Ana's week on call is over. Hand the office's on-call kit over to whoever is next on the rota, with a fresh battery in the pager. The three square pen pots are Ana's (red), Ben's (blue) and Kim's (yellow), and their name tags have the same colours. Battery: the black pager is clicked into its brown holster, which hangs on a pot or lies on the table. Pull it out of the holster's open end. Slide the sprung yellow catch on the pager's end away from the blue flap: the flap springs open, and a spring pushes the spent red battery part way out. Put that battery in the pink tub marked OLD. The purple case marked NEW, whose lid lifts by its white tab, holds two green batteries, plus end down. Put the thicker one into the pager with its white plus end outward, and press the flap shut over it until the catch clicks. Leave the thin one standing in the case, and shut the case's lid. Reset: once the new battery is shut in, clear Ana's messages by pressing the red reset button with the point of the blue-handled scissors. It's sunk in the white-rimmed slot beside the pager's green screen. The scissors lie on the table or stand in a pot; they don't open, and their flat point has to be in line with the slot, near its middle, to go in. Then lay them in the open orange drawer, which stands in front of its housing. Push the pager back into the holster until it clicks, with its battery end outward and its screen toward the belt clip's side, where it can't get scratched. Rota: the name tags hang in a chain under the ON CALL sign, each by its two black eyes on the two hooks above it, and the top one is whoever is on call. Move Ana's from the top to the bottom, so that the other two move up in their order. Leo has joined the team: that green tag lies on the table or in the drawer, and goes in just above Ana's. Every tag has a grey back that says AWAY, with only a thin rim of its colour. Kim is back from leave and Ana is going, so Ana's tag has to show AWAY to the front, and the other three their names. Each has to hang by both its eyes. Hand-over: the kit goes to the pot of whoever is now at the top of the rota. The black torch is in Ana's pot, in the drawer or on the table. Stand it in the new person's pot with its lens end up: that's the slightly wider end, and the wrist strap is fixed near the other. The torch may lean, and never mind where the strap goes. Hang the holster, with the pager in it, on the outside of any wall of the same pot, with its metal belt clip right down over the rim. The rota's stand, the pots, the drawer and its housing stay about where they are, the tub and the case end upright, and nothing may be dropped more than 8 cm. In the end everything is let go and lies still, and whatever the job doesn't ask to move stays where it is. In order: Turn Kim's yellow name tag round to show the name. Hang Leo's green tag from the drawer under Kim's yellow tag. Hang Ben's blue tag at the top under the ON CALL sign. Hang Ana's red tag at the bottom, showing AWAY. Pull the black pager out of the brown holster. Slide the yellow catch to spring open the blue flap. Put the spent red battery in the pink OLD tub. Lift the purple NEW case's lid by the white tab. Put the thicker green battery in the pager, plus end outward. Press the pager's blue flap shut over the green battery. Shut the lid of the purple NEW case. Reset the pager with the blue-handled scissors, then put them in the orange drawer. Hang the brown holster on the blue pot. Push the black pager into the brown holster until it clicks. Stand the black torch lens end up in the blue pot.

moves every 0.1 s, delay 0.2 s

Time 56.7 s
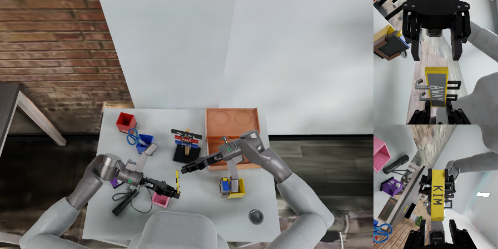C563 R498738324407520469498413451039e607731283 L496749304593517466498413451024e383740265

hold
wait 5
R495502499499501498500
R491503498499502497500
R490502495499502497500
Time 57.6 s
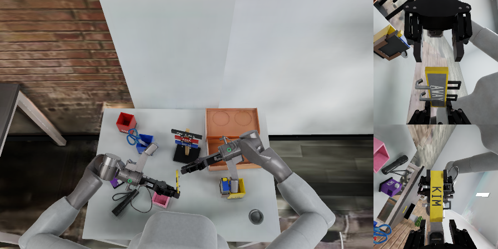C563 R498739324407522469496413451039e607731284 L496749304593517466498413451024e383740265

R493501496e506487503
R494500496e506482505
R496503498
R494502498
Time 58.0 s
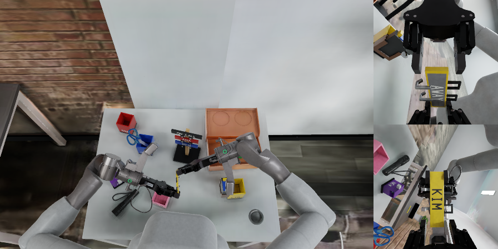C563 R494739323407523471493412452039e607730284 L496749304593517466498413451024e383740265

R492502497
R494500497e502490505
R497500498e503489504
hold
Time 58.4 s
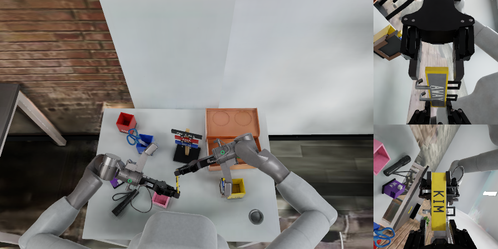C563 R492740322407524471493413452039e608727285 L496749304593517466498413451024e383740265

hold
hold
R501500500499500500462
R501500500500500500462
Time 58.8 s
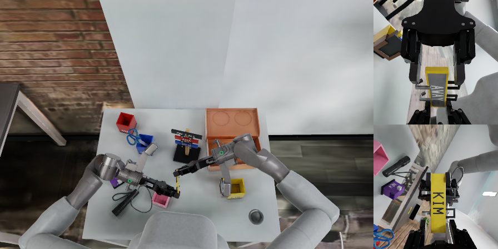C563 R492740322407524471493413452032e608725286 L496749304593517466498413451024e383740265

R500500500500500500475
R500500500500500500478
R500500500500500500478
R500500500500500500478
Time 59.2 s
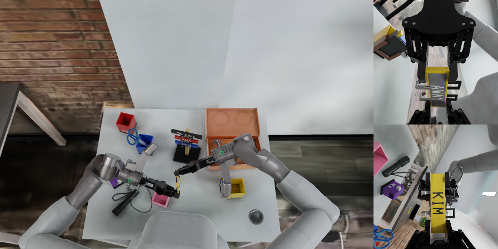C563 R492740322407524471493413452023e608725286 L496749304593517466498413451023e383740265

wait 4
L500500500500500500525
L500500500500500500525
L500500500500500500521
L500500500500500500505
hold
hold
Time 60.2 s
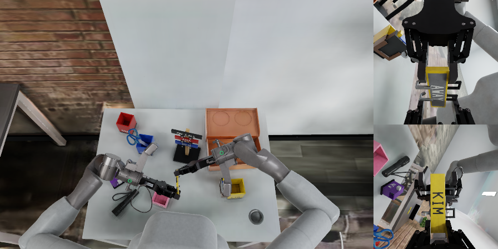C563 R492740322407524471493413452023e608725286 L496749304593517466498413451046e382739265

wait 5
L491499503
R501500500 L483497506
R502505508496508500490 L475495512502499501500
R504509516493515500490e514491486 L471493514504498502500e481467499
R508517521489523501490e520491476 L472493515505496503500e480463497
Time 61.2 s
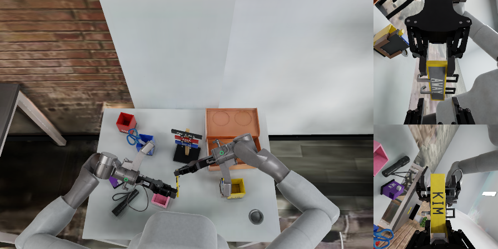C563 R492741325405522477490411456023e611724283 L489748307593518467498414450047e379733264

R510522526487529501490 L474495514506495504500
R512526523487532501490 L478493513507496504500
R512526520488532502490 L479491513508496505500
R511527515489531503490 L479489514508495505500
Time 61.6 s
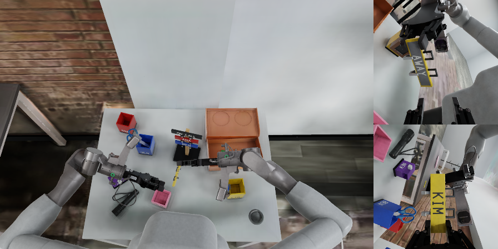C563 R495747336402519512479405475023e616723275 L480746312593524474505418444047e373724262

R510527514489531503490 L479489514508495504500
R510527510489532504490 L480490514508495504500e492475490
R509525508490532504490 L481489514508495505500e493475490
R508524505491531505490 L481490515509495506500
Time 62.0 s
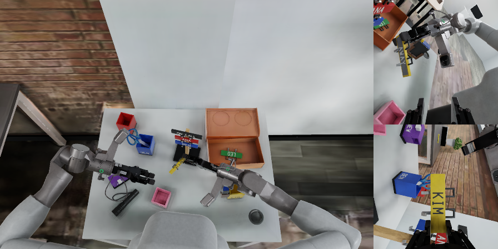C563 R501756346418518555478403499023e619726266 L471741318593532484514425435047e370716258

R505521504491531506490 L481489515509495505500
R504520502491531506490 L481489515509494505500
R503517501492531506490e462551501 L481489515508494505500
R501514499492528506490e457549501 L483490513507496504500
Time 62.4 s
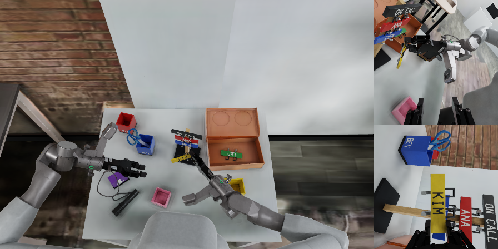C563 R508765351457523587490403521023e610740265 L462737325591541497527436428047e368707254

R502513500493526507490 L484491513507496504500
R500508500495518505490 L488493510505497503500
R497506499496510503490 L492495506504498502500
R498502500499505502490e483516487 L496498503
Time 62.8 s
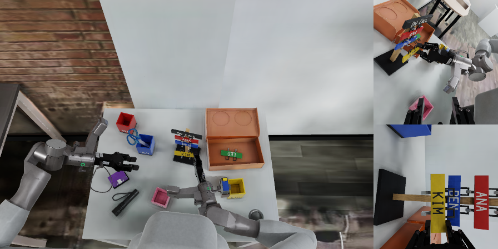C563 R510770351484528595504404529023e598753265 L457734329589546505533443425047e367703251

R499503499e492509490 L499499500
R499503499
R499500500
hold
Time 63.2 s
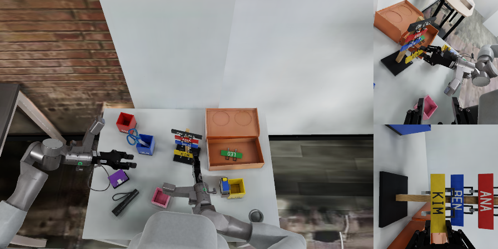C563 R510770351488529595507405530023e593757263 L456733330588546506534445424047e367702250

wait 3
R500501505
R501502510500501501490
R502502511
R502503509e490510483
R502505506e490512478
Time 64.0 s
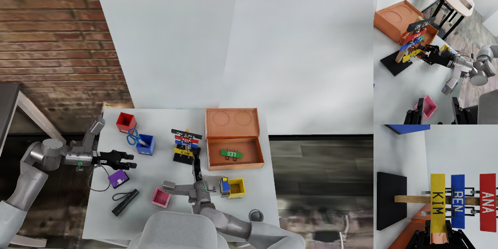C563 R510771354488529595508405530023e591759262 L456733330588546506534445424047e367701250

R503510503
R502509501
R501506501e492507484
R500507501e490508482
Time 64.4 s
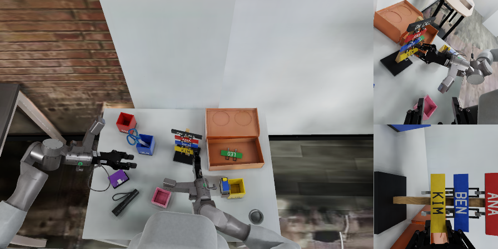C563 R510773356488529595508405530023e589761257 L456733330588546506534445424047e367701250

R501509501
R501505501
Re497502495
Re497502495
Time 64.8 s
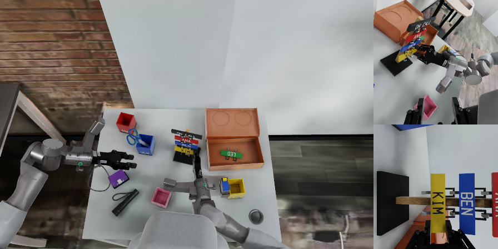C563 R510775357489529595508405530023e586763253 L456733330588546506534445424047e367701250

hold
hold
hold
hold
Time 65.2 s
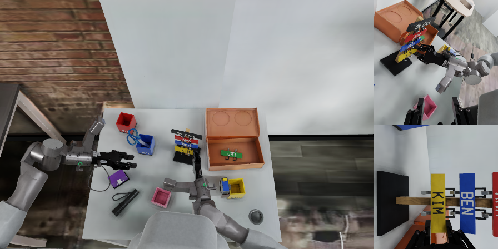C563 R510775357489529595508405530024e586764252 L456733330588546506534445424047e367701250

hold
hold
R500500500500500500516
R500500500500500500516
R500500500500500500514
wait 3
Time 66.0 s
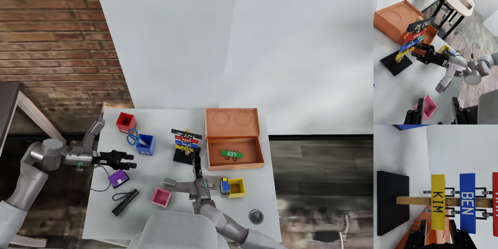C563 R510775357489529595508405530038e586764252 L456733330588546506534445424047e367701250

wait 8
R501499494
R502497488
R510492485495494501500
R517488484489488502500e537480485
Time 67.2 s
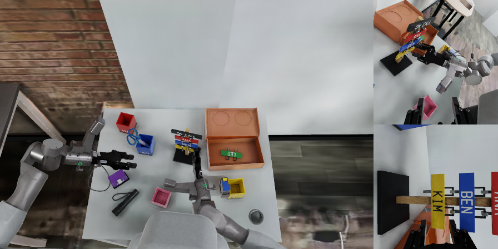C563 R511774354487531594508406532038e591761250 L456733330588546506534445424047e367701250

R535479497484482503500e555463491
R546478505478478505500
R560470509479484502500
R564467507479489500500e543448507
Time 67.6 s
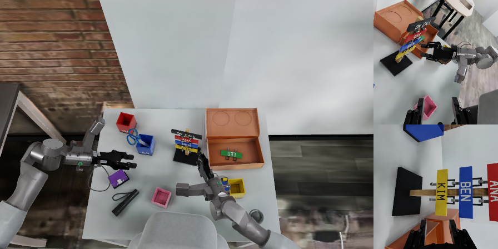C563 R519772350463551578503417556038e604751248 L456733330588546506534445424047e367701250

R565468504482498496500
R564476501483505493500
R559485497481511489500
R560491496480517485500
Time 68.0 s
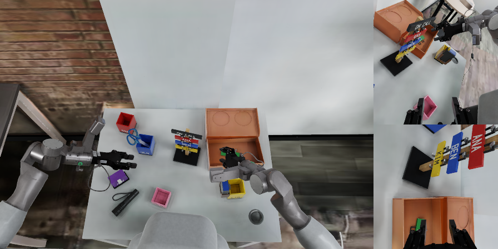C563 R543762349459573554497440580038e618733252 L456733330588546506534445424047e367701250

R546503501480518482500e505466543
R536514507479519479500e503442558
R524530517477516477500e489431577
R523543525472517473500e469423594
